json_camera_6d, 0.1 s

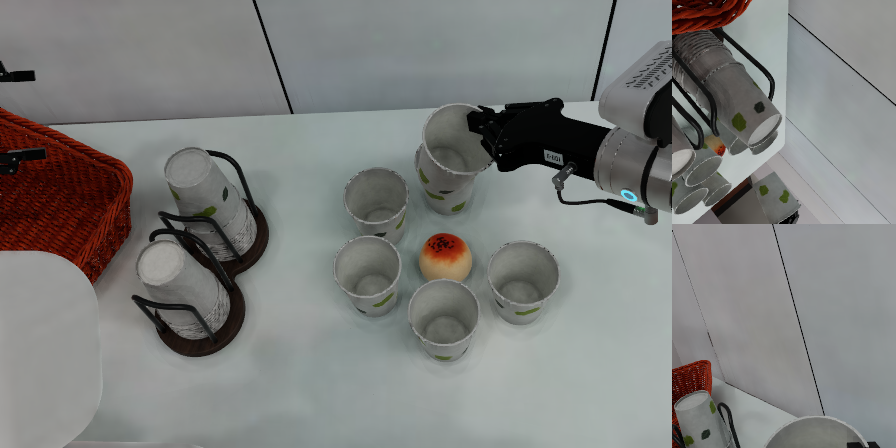R 136 -98 719, -66 -32 68, 71 -57 42, 3. L -277 -96 676, 95 -12 30, -5 -97 -23, 62. Camera 806, -15 -48 -87
{"right": {"position": [0.136, -0.098, 0.719], "rotation": [-0.255, -0.759, -0.599, 0.709, -0.568, 0.418], "gripper": 0.003}, "left": {"position": [-0.277, -0.096, 0.676], "rotation": [-0.317, -0.198, 0.928, -0.052, -0.973, -0.225], "gripper": 0.062}}

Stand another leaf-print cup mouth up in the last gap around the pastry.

{"right": {"position": [0.166, -0.091, 0.733], "rotation": [-0.298, -0.792, -0.533, 0.762, -0.533, 0.367], "gripper": 0.000}, "left": {"position": [-0.284, -0.093, 0.676], "rotation": [-0.316, -0.197, 0.928, -0.052, -0.973, -0.225], "gripper": 0.062}}
